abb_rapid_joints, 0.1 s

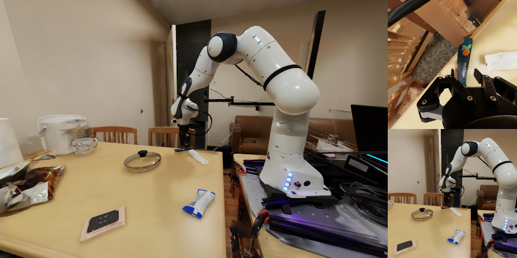R joints -26 38 -11 -111 14 147 -85, 485 -373 40, -1 1 -100, -61 79 1, 57. Camera 274 512 388, 15 -96 -23, -99 -16 1
MoveAbsJ [-26.2,37.9,-11.2,-111.1,14.4,147.1,-84.7], vmax, fine, tool0;
g_MoveTo 57.2;

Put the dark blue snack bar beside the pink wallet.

MoveAbsJ [-27.2,41.1,-10.2,-109.7,15.1,149.8,-85.2], vmax, fine, tool0;
g_MoveTo 58.0;
